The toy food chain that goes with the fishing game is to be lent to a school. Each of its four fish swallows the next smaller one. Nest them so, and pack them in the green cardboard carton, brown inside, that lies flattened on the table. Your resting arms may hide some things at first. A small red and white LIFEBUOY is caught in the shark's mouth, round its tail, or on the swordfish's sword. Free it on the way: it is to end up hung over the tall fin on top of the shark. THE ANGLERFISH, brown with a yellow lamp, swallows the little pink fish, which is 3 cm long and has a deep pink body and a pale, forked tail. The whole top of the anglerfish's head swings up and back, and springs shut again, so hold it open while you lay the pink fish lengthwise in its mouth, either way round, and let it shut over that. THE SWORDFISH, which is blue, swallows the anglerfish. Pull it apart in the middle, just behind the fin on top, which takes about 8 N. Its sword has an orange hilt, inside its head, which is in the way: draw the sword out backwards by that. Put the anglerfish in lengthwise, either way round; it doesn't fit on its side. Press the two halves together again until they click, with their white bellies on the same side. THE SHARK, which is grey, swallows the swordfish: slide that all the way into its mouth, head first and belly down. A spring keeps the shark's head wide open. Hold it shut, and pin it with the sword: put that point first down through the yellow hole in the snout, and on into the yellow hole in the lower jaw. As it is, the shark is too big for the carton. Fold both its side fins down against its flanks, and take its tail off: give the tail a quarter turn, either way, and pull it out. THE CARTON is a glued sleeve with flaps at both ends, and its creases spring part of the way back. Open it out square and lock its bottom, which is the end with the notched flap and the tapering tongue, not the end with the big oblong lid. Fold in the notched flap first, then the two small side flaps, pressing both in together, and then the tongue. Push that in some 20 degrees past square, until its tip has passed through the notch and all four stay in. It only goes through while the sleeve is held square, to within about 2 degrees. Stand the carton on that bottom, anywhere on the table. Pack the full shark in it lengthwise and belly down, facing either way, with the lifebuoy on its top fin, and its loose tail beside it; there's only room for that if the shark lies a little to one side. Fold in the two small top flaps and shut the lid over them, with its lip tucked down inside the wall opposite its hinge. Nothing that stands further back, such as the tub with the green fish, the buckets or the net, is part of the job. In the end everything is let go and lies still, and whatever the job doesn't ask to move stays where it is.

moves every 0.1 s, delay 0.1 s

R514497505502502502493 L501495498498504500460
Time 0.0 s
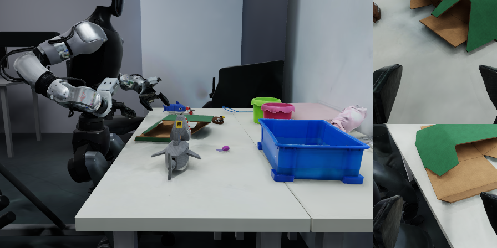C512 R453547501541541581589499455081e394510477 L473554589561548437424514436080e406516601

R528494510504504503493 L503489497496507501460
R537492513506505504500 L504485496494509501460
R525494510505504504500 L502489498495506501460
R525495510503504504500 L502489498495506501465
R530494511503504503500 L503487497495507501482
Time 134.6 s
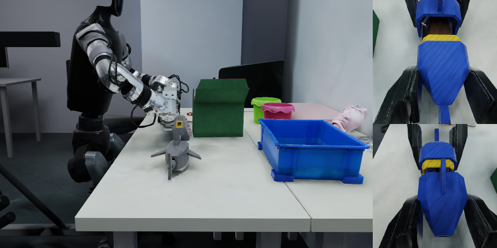C512 R486560531496545589600504502041e454514470 L484561541499561421400497499041e444525598

L502497494
L502498495
L501499498
hold
hold
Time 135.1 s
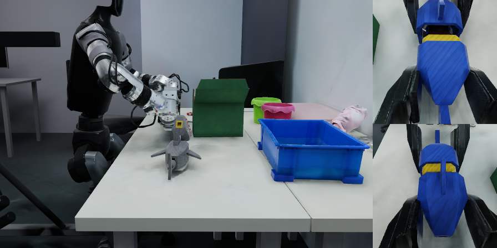C512 R486560531496545589600504502041e454514470 L484560540499562421400497499041e444525597

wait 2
L502500498
L502499496500500501490
L502500494
L500501494
L498502496
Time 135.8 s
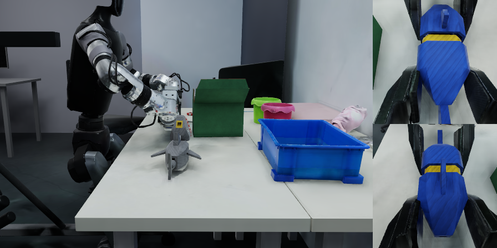C512 R486560531496545589600504502041e454514470 L485559538499562421400497499041e445525596

L496501498
L495500498
L494499498
L498499498
L501500498
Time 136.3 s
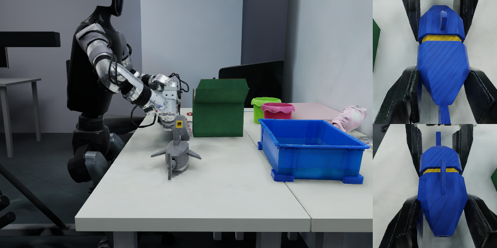C512 R486560531496545589600504503041e454514470 L485560537500562422400497498041e445525596

L501500498
L500501498
hold
hold
hold
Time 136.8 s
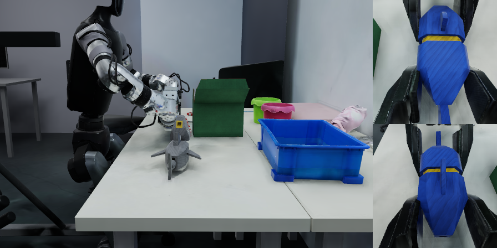C512 R486560531497545589600504502041e454514470 L485560537500562422400497498041e445525596

hold
R499498504502500500490 L499499495498501500490
R498496507504499500490 L498497491496502500490
R498495509505498499490 L498496489495502500490
R497493512506498499490 L497494487494502499490
R497493511506498499490 L497494488495502499490
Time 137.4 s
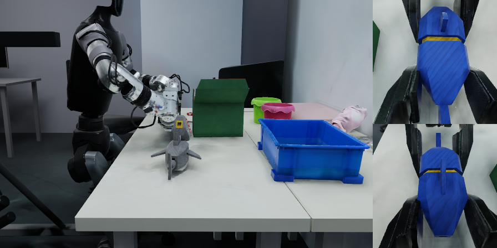C512 R486560531497545589600504502041e454514470 L485560537499561421400496498041e446526595

R497492511507498499490 L497494489494503499490
R498494508507499500490 L497495492494502500490
R499495506505499500490 L498496494496501500490
R499495504503499500490 L499496496498501500490
R500496502501500500490 L499496498499500500490
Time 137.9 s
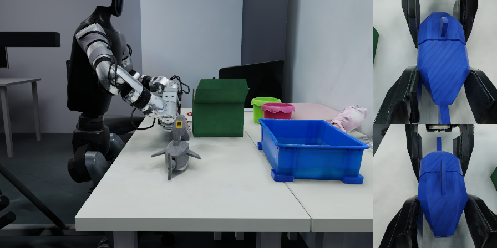C512 R486561531497543590600504502041e453516471 L485560536499559420400497499041e445526595

R500497501500500500490 L500497499500500500490
R500498500499500500490 L501498501501500500490
R501500499498501500490 L501500502502499500490
L500500502
L500500502
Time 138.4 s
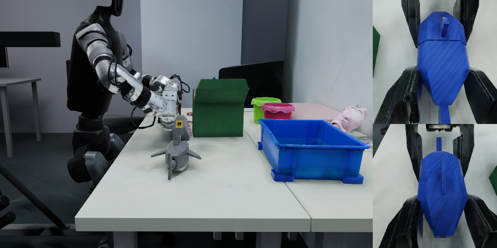C512 R486560531497543590600504502041e453515470 L485560535499560420400497499041e446526595

L500501502
hold
hold
hold
R500501497 L500501503
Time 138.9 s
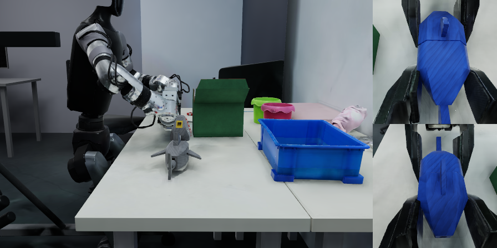C512 R486560531497544590600504502041e453515470 L485560536499560420400497498041e446526595

R500502496498501500490 L501501504502500500490
R501502496 L501501504
R500502497 L501502504
R500503496 L501502503
R501503496 L501502503
R501503496 L501502503
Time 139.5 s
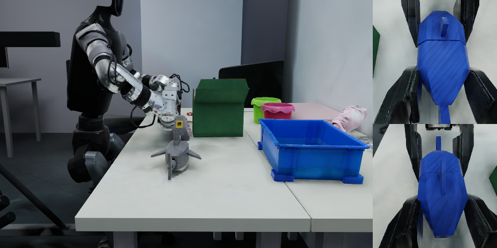C512 R486560531497544590600504501041e453514470 L485560536499561420400497499041e446526595

R501503497 L501502503
R501502497 L501502504
R501502497 L501502503
R500501498500500501522 L501501503
R500500499500500500522 L500501502
R499493490501499500515
R498487482 L499496495497501499490
R498484479 L500496510497502499490
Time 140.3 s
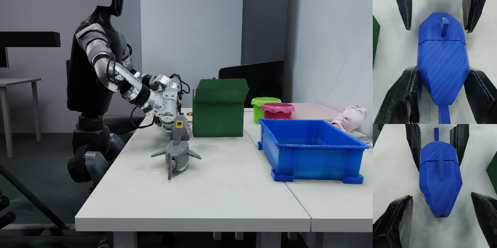C512 R487560527498547588600504500061e453513469 L485561538500563423400496497041e446525596

R499483484504499500500 L502495525496504499490
R499484486504499500500 L504495534496504499490
R502488483499500503500 L505494534494504499490
R505491480494500505500 L505494535494504498490
R507493478490500507500 L505494536495503498490
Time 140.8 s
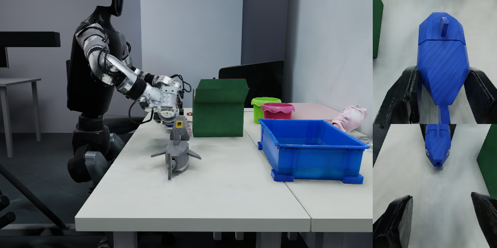C512 R487555517497549587600505501061e451508464 L486561551496562422400496502041e445522601

R507491479490500507500 L505494537495503498490
R506491477489501508500 L505494538495503498490
R505491477489501508500 L506495538495503498490
R506489474487501508500 L505496524497502498490e511489505
R507486470485501508500 L503497511e507490505
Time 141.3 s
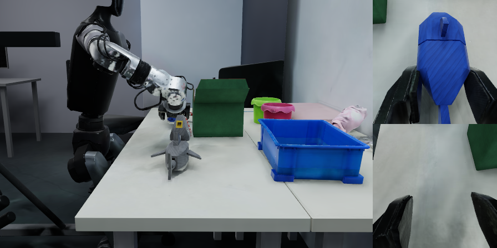C512 R491551505493564576599514498061e453500462 L488560567492559420400498508041e447519603

R506489475488501506500 L500498500
R505490472487501505500 L501498496497499500490
R506487469486501505500 L503497498
R507486472487501504500 L503497499
R506487471486502505500 L502498499
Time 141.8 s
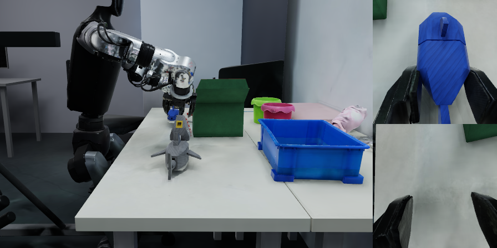C512 R494544492488578562598520493061e455493462 L487560569492558419400497509041e448517604

R506485468485502504500 L501498499e504493504
R506485470486502503500 L501499500e504492504
R505485469486502503500
R506484467485502503500 L499501498
R506484468486502502500
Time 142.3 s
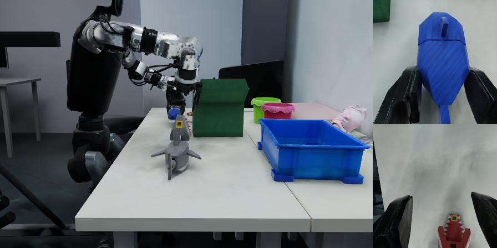C512 R497537479486588544597522487061e457487463 L488559568492557418400498508041e449515605

R504486466485502503500
R502487465485502503500
R500490467486502503500
R498494464486503502500 Le504494503
R498494461485503501500 Le504493503
